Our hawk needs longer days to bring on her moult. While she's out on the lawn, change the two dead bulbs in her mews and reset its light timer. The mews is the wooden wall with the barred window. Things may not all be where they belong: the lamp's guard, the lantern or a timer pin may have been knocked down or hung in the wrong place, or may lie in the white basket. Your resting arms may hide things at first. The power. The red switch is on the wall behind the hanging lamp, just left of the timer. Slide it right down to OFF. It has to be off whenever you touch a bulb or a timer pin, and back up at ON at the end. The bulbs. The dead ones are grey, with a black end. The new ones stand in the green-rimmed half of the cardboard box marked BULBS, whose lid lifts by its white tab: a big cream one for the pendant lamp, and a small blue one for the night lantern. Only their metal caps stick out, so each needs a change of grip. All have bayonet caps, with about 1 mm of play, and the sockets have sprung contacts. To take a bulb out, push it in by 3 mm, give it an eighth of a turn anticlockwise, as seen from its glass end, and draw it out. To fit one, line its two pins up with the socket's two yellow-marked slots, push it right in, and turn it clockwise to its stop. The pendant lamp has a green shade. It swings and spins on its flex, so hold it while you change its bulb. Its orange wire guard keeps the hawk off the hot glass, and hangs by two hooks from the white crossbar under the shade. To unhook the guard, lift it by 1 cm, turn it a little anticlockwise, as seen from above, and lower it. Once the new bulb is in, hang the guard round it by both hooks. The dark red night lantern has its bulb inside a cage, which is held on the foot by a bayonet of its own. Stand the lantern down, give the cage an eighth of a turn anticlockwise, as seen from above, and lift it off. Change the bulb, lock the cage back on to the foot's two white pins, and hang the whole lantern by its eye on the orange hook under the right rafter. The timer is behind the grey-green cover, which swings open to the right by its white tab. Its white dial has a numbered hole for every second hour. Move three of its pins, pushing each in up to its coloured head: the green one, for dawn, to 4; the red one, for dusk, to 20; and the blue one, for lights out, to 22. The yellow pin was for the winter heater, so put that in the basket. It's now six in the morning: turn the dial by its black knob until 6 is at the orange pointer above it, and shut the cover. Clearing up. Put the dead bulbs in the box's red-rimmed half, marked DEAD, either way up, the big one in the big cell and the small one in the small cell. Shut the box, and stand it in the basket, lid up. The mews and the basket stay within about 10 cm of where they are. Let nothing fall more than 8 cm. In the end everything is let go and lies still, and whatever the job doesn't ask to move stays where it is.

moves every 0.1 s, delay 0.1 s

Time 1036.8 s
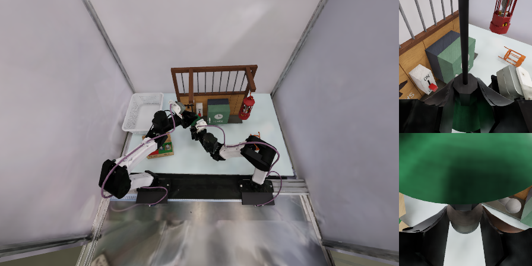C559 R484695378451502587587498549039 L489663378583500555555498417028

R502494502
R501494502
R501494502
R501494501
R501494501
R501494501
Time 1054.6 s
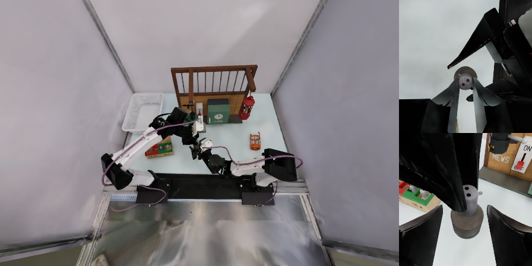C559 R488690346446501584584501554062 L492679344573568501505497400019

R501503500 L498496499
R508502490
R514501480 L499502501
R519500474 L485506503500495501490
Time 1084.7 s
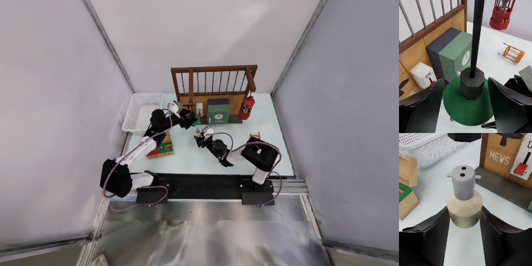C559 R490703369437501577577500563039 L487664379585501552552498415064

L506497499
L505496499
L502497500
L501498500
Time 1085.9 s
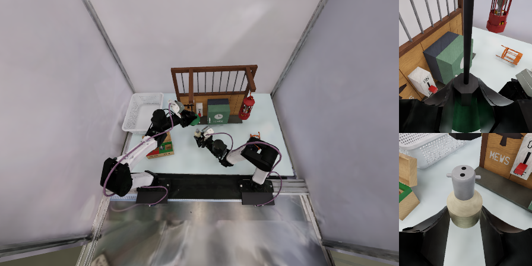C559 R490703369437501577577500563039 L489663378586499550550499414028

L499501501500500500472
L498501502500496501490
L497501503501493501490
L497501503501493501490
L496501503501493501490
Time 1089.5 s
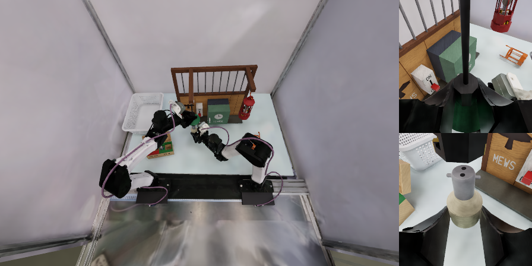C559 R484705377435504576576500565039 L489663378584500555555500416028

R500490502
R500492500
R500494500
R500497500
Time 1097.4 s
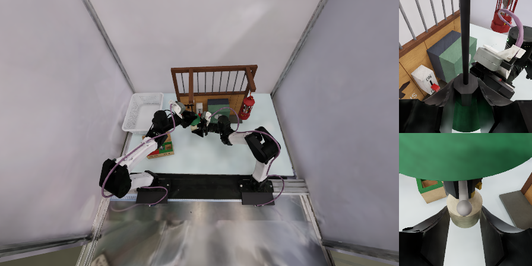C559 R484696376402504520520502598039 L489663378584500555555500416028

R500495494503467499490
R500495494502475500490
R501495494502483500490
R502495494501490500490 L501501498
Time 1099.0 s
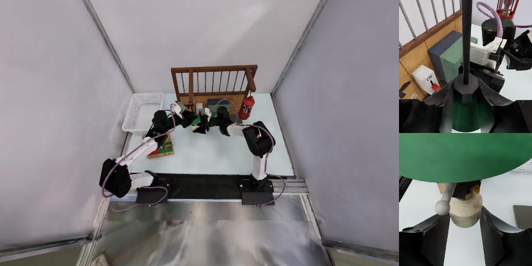C559 R484696376401505490490501600039 L489663379583500555555500417028

R499496497
R498496498
R498496499
R498496499
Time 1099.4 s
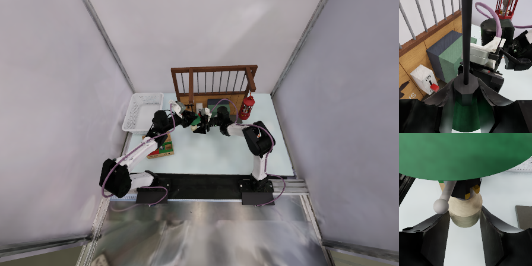C559 R484696375401505489489502599039 L489663378584500555555499416028

R498496499
R498496500
R498496500
R499496500
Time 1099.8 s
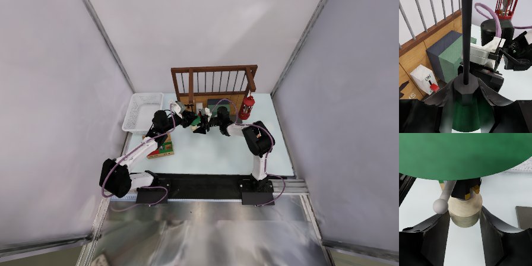C559 R484696375401504488488502599039 L489663378584500555555499416028

R499496500
R499496501
R499496501
R500496501
R500499502503503501490
R500502502503504501490
R500505502503505501490
R500507503502507501490
R500510503502508500490
R500513503501509500490
R500513503500508499490
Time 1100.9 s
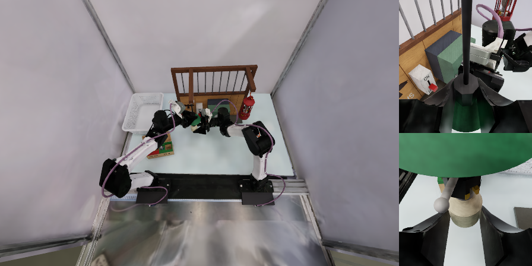C559 R484696375401503489489500599039 L489663378584500554554498416028

R500513504500508499490 L498500501503499501490
R500513504499507498490 L498500501
R500513504499507498490 L498500501
R500513504499507498490 L498500501
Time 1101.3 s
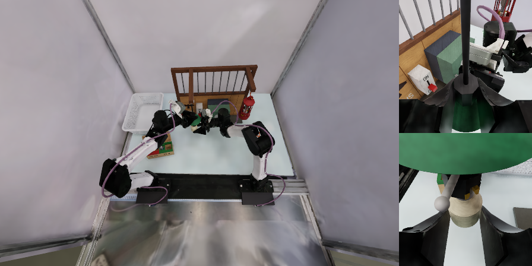C559 R484696375401502490490499600039 L490663378584500554554498416028

R500513504499507498490 L498500501
R500512504499507498490 L498500501
R500512503498506497490 L498500501
R501512502497504497490
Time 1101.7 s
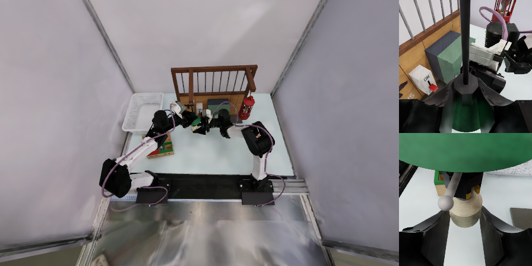C559 R484696375400501493493496600039 L489663378584500554554499416028

R501512501496503497490
R502512500495502496490
R502512499494501496490
R503512498494500496490
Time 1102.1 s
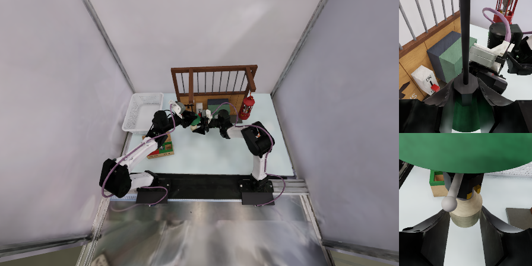C559 R483696376400501496496494600039 L489663378584499555555500416028

R503512498494500496490
R503511498494500497490
R503511498494500497490
R503511498494500497490
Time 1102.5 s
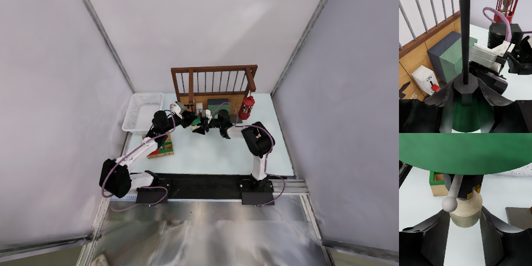C559 R483696376400502496496494600039 L489663378584499555555500416028

R502511498494500497490
R502510498495500498490
R501509498496500498490
R501508498496500499490
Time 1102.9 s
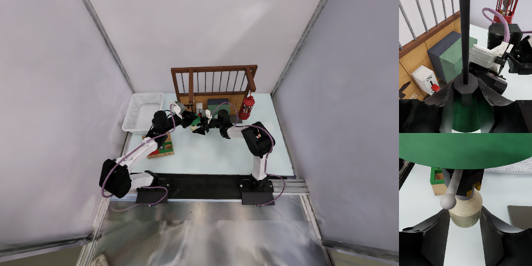C559 R483697376400503496496496600039 L489663378584499555555500416028

R500508498497499499490
R501507498497500499490
R501507499
R500507499
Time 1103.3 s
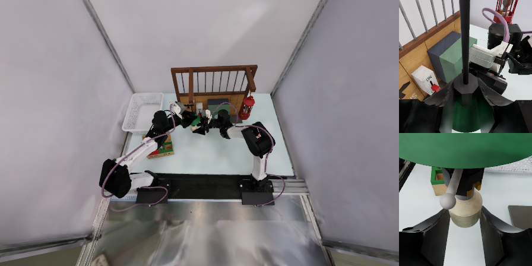C559 R484697376400503496496497600039 L489663378584499555555500416028

R500507499
R500507499
R500507500
R501507500
R500507500
R500507500
R500506499
R500506500
R500506500
R500506500
R501506500
R500506500
R500506500
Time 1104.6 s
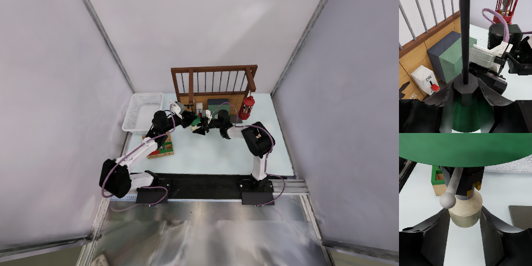C559 R484697376400502496496497600039 L489663378584499555555500416028

R500502499
R501498499
R501498500498500498526
R501498500498500498526
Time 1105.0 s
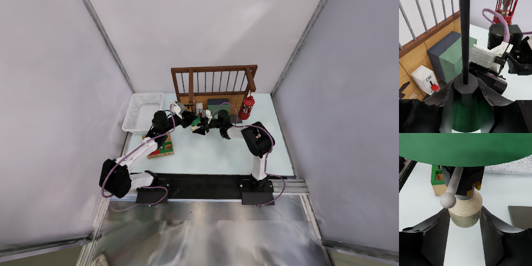C559 R483697376400502496496497600039 L489663378584499555555500416028

R500498499498500498525
R499488504503501502500 L502501499
R497478507507501504500 L502501499
R497475509509502505500 L502501499
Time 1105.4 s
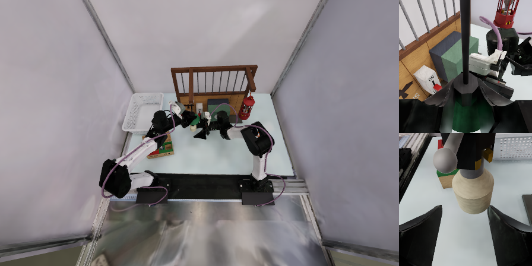C559 R485703373400508494494507600064 L489663379583499555555502417028

R496475508509501505500 L502500499
R511475509509501505500 L502500499
R526476510509501505500 L502501499
R533477505507501504500 L502500499
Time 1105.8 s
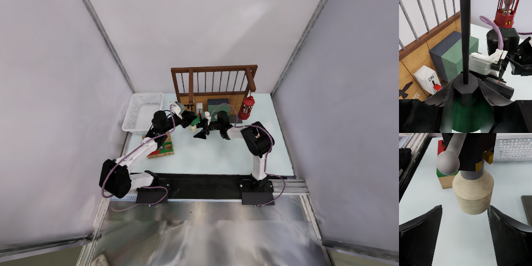C559 R485702374400507494494505600064 L489663379583499555555502417028

R536482498506501503500 L502501499
R518489478503500501500
R500493464
R481494451501500500500
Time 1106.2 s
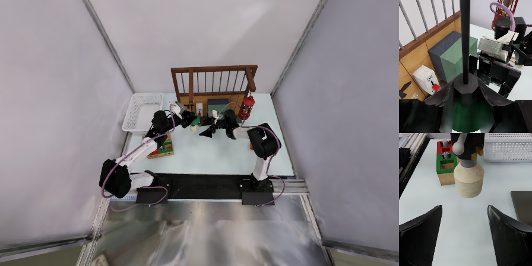C559 R494698373400505496496502600064 L489663378584499555555501416028

R467493444
R468494445500504500500
R476494453499507500500
R497495468497511499500
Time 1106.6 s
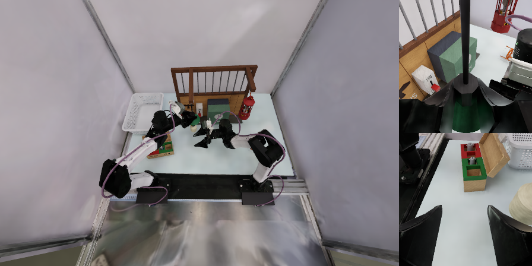C559 R484698353401506490490501599064 L489663378584499555555500416028

R511496477496512498500
R532496486495513497500
R545499488494511496500
R561504493492511494500
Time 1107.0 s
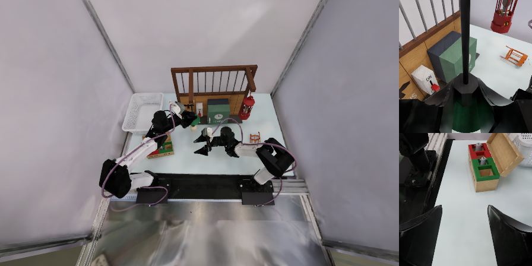C559 R488696343400507496496502600064 L489663378584499555555500416028

R571508497490511493500
R575512495487511490500
R573516489485510488500
R570520483481510486520
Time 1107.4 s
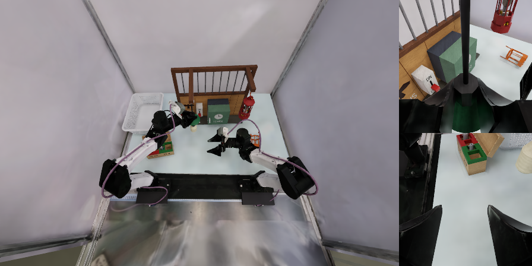C559 R509693344401510511512505599064 L489663378584499555555500416028

R569526479476511484520
R566530476471514482515
R563525475469516481500
R561519473468518480500
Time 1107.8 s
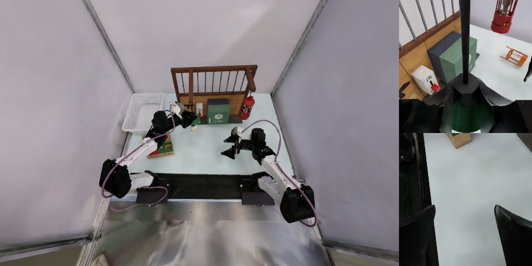C559 R530696343407526527531515594084 L489663378584499555555500416028

R561517470467521480500
R561519469465523478500
R559519467465524478500
R558518468465524477500
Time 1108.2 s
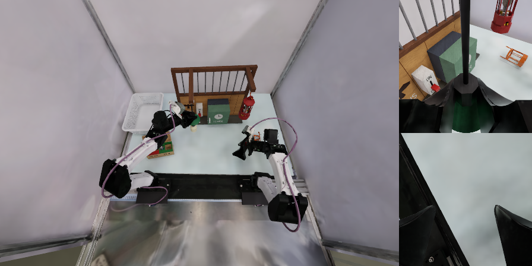C559 R549698340422549540557528577084 L489663378584499555555500416028

R559517469465525477500
R560514471466525477500
R561512472467526477500
R561510474468526477500
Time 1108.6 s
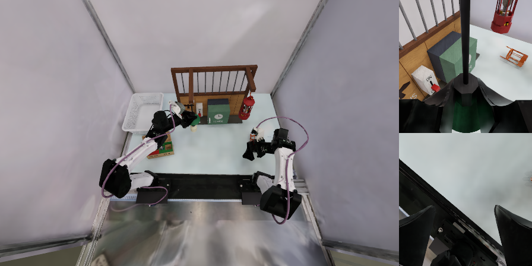C559 R566702335446574540581533549084 L489663378584499555555500416028

R560509476469527477500
R553507486470527479500
R547506496472527480500
R534504514475526481500
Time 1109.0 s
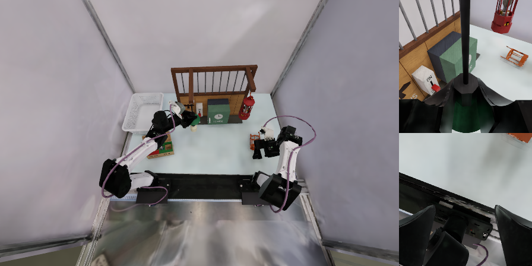C559 R582705332471592528595523520084 L489663378584499555555501416028

R525503529478524482500
R512501549483522483500
R506499562487522484500
R502505560490520486500
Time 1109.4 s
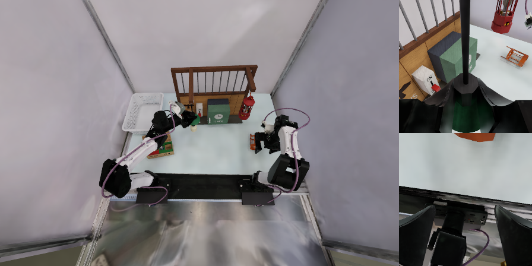C559 R588707342488599508599512501084 L489663378584499555555501416028

R500511553492519488500
R502523530494515491500
R503531515496512493500
R504524504498508494500
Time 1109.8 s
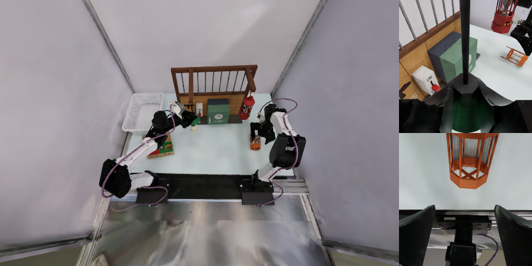C559 R587712358496600503599504488084 L489663378584499555555501416028

R504517498498506496500
R503509496497504497500
R502506495497503497500
R502506493496503497500
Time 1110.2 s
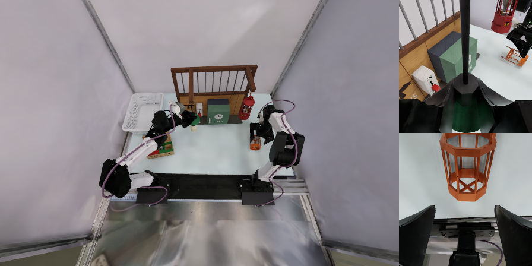C559 R587716360498600504599503484084 L489663378584499555555501416028

R502505492495503498500
R501505492496502498500
R501503493496501499500
R500502495
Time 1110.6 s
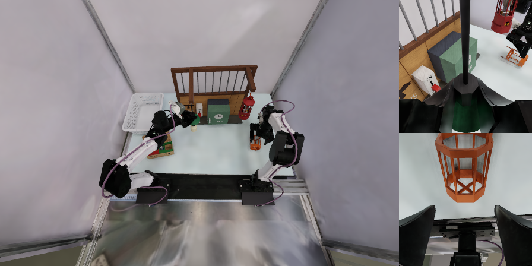C559 R588717359500600502598500482084 L489663378584499555555501416028

R500500498
hold
hold
R499499498
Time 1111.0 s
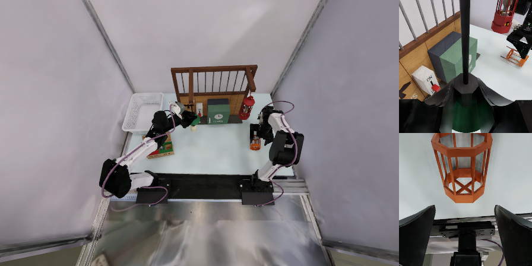C559 R588718359501600501598500482084 L489663378583499555555501417028

hold
hold
hold
hold
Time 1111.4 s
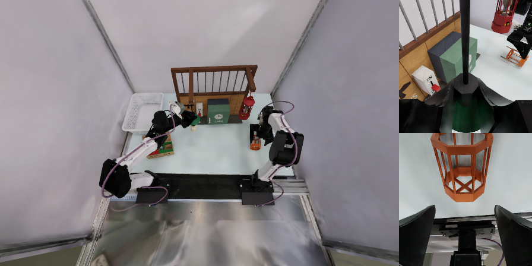C559 R588718358500600500598500482084 L489663378583499555555501417028

hold
R500508501
R500516502499499499500
R500523502
R501526503
R502519504
R503516506
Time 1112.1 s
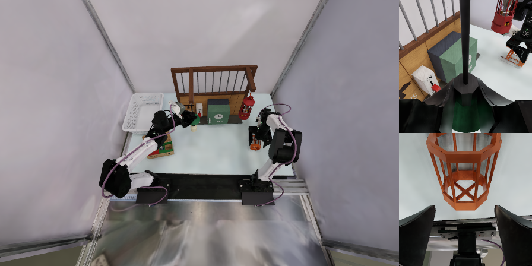C559 R587723357500600497599499483084 L489663378583499555555501417028

R503514507503500499500
R503515506
R503513504
R502512504
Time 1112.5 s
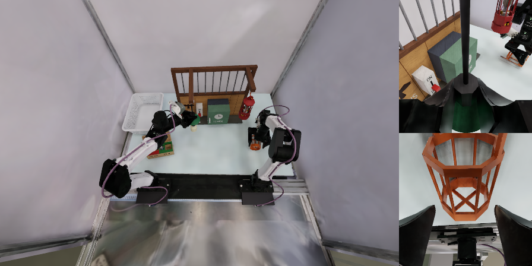C559 R587726357500600497599499483084 L489663378583499555555501417028

R503511504
R503512504
R503513504
R503511504
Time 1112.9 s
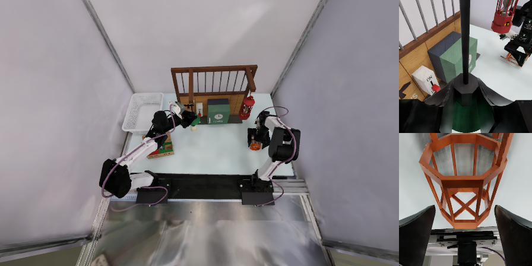C559 R587729358500600498599499483084 L489663378583499555555501417028

R502508504
R502505503
R502504503
R502504502
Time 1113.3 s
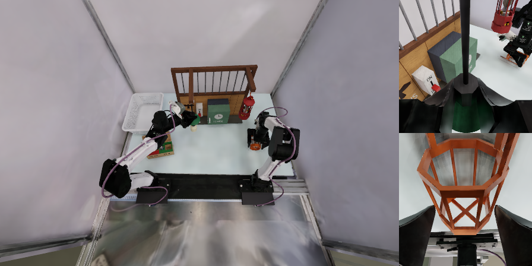C559 R587730358500600498599499483084 L489663378583499555555501417028

R502504502
R502503502
R502502501
R502501501
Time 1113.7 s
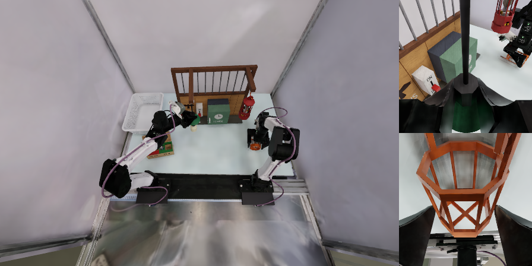C559 R588731358501600499599499483084 L489663378583499555555501417028

hold
hold
hold
R500500500500500500460
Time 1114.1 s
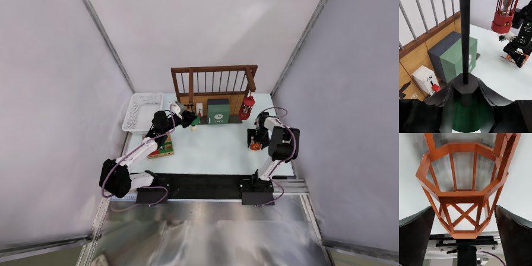C559 R588731358501600499599499483084 L489663378583499555555501417028

R500500500500500500460
R500500500500500500460
R500500499500500500460
R500500500500500500460
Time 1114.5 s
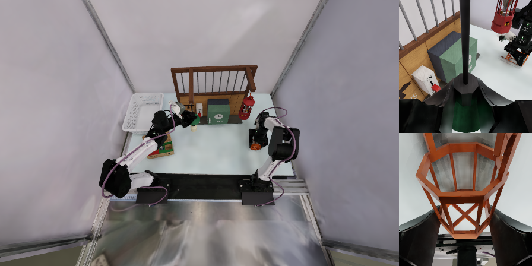C559 R588731358501600499599499483064 L489663378583499555555501417028

R500500500500500500460
R499487499
R500475500
R500462500
R500451501
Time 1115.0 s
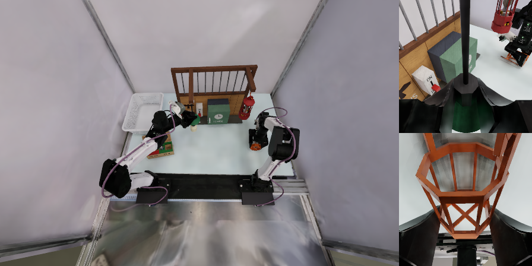C559 R588731358501600497599499483064 L489663378583499555555501417028

R500457504503500500490
R500468502503500500490
R500481499
R499486499
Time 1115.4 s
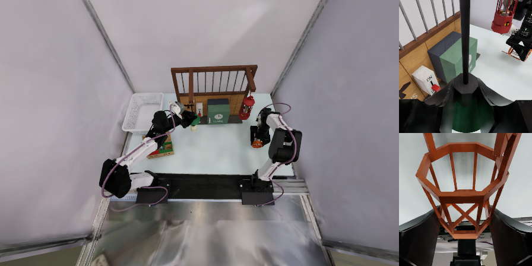C559 R588722358501600498599499483064 L489663378583499555555501417028

R500487502
R500487504503500500490
R500488505503500500490
R500490505504500500490
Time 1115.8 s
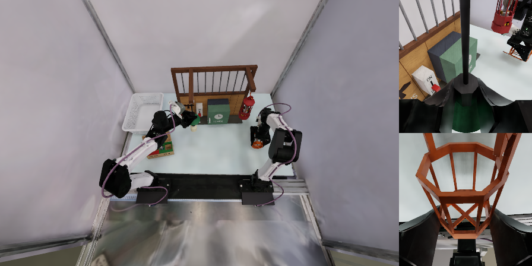C559 R588721357501600497599499483064 L489663378583499555555501417028

R500494503
hold
hold
R499502500
